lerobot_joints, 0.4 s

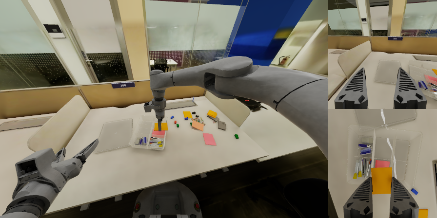R joints 44 1 -108 -68 40 -63 57, 523 54 102, 1 -1 -100, 100 -1 1, 71. L joints 146 4 -26 -168 -34 5 18, 285 411 234, 86 32 -39, 35 -94 0, 119. Base. Camera 55 27 631, 78 0 -62, 0 -100 0
{"right_j1.pos": 44.2, "right_j2.pos": 0.9, "right_j3.pos": -107.7, "right_j4.pos": -67.5, "right_j5.pos": 40.2, "right_j6.pos": -63.0, "right_j7.pos": 57.2, "right_grip.pos": 59, "left_j1.pos": 145.6, "left_j2.pos": 3.9, "left_j3.pos": -26.4, "left_j4.pos": -167.6, "left_j5.pos": -34.4, "left_j6.pos": 5.2, "left_j7.pos": 18.2, "left_grip.pos": 99, "forward.pos": 0.0, "left.pos": 0.0, "turn_left.pos": 0.0}

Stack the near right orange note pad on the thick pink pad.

{"right_j1.pos": 43.0, "right_j2.pos": 4.4, "right_j3.pos": -107.8, "right_j4.pos": -62.5, "right_j5.pos": 43.0, "right_j6.pos": -64.5, "right_j7.pos": 55.8, "right_grip.pos": 50, "left_j1.pos": 145.6, "left_j2.pos": 3.9, "left_j3.pos": -26.4, "left_j4.pos": -167.6, "left_j5.pos": -34.4, "left_j6.pos": 5.2, "left_j7.pos": 18.2, "left_grip.pos": 99, "forward.pos": 0.0, "left.pos": 0.0, "turn_left.pos": 0.0}
